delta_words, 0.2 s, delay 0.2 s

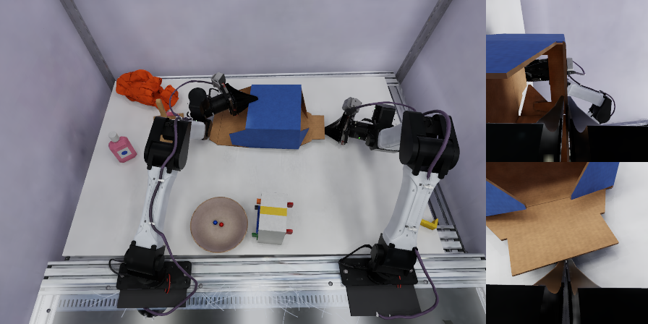R 271 838 616, -88 20 43, 44 0 90, 0. L 20 737 677, 92 -13 37, -13 -99 -1, 3. Camera 855, -2 86 50, 100 2 0

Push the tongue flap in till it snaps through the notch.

R left 16 up 17 away 4 cw 1 tipleft 1 L right 6 down 22 near 7 tipnear 2 cw 4 tipleft 5 close 3
